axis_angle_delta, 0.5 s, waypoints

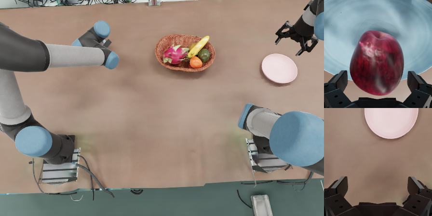R 328 -536 313, 0 -2 -100, -68 -73 1, 85. L 605 424 60, 34 55 -76, -84 54 1, 85. Camera -181 8 985, 36 0 -93, -4 -100 -1

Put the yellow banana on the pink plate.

left position: -2.5 -4.3 8.2; rotation: -0.81 -0.59 -0.08 0.1; gripper: 8.5
